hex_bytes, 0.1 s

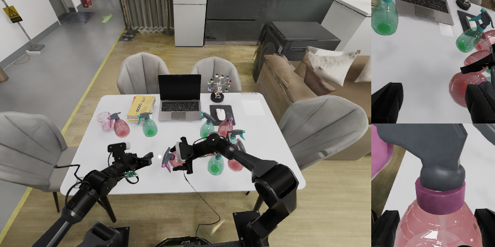R -50 689 386, -79 62 2, -18 -26 95, 69. L -174 604 354, 34 57 75, 92 -35 -15, 60. Camera 864, 0 75 66, 100 0 0

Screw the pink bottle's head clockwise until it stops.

7E17EB82B8397CD7CA8137C186881A7DB74C7E576A
